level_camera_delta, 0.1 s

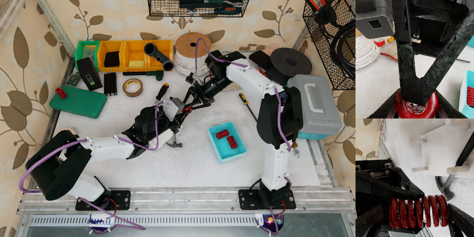R 15 670 423, -77 56 -32, 44 82 36, 61. L 4 677 415, 74 21 64, 66 1 -76, 30. Camera 840, -3 87 49, 100 4 0

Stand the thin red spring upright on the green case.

R548470505492510484499 L501494501501500499492
